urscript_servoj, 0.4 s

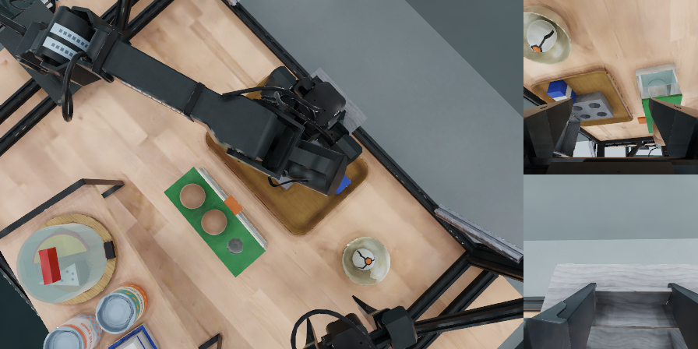R joints 20 135 120 -48 -49 -56, -309 3 158, -82 1 -58, 1 100 0, 48. L joints -17 47 43 -56 0 0, -66 260 164, -16 -47 -87, 95 -31 0, 80. Camera -113 39 732, -4 -5 -100, -73 69 0
servoj([0.3553, 2.3526, 2.0933, -0.8426, -0.8625, -0.9829]) # right
rq_move(102) # right
servoj([-0.3004, 0.8159, 0.7506, -0.9746, -0.0066, -0.0080]) # left
rq_move(1) # left

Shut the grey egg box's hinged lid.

servoj([0.3013, 2.3422, 2.1488, -1.0275, -0.8082, -1.1059]) # right
rq_move(110) # right
